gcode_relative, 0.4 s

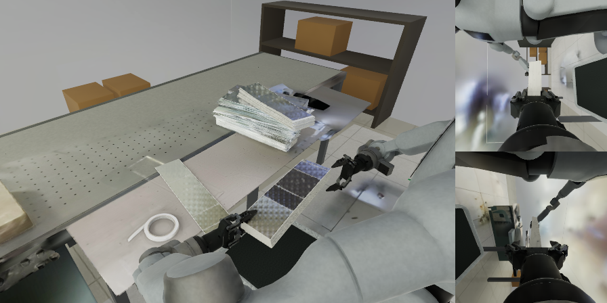R 322 -165 61, 24 97 -1, 2 0 100, 102. L 395 155 75, -17 -99 -2, 0 2 -100, 38. Camera 67 611 688, 57 -60 -57, -73 -69 0

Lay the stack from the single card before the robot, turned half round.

T1 G91 G1 X23.0 Y12.8 Z0.2 A0.1 B0.2 C7.5 S97.8
T2 G91 G1 X-0.4 Y-0.1 Z0.4 A0.1 B-0.3 C0.0 S0.0
